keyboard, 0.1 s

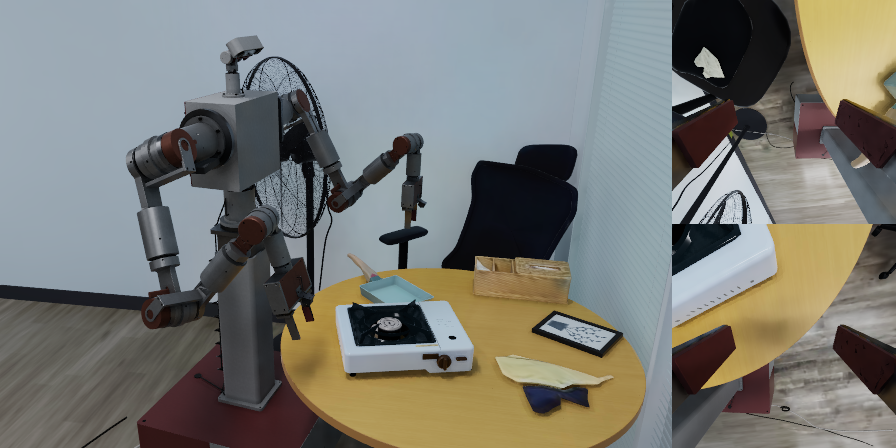R -86 779 1378, 28 96 -7, -34 3 -94, 84. L 276 766 2131, -1 100 -2, -33 -2 -94, 84. Camera 925, 0 34 94, 100 0 0

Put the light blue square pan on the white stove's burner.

R> d2 w3 i1
